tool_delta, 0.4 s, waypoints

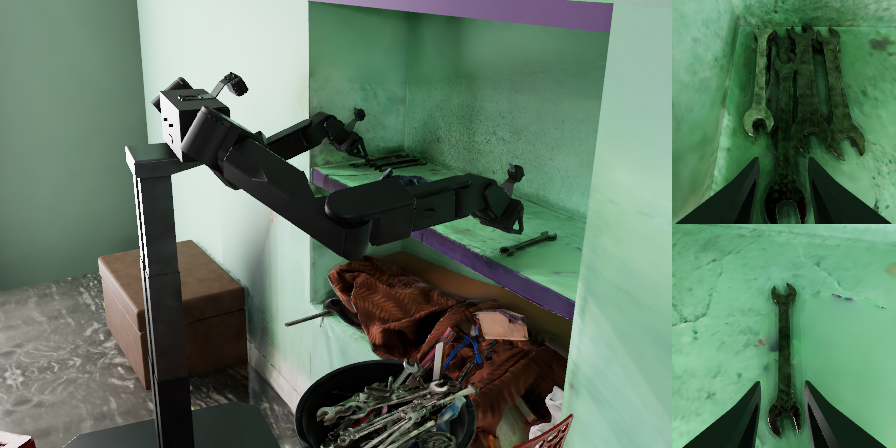R 392 567 1531, 58 67 47, 63 0 -78, 34. L 79 585 2236, 65 66 36, 49 0 -87, 37. Camera 626, 0 34 94, 100 0 0

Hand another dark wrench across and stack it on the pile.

R500500500500500500501 L485502518501500500501
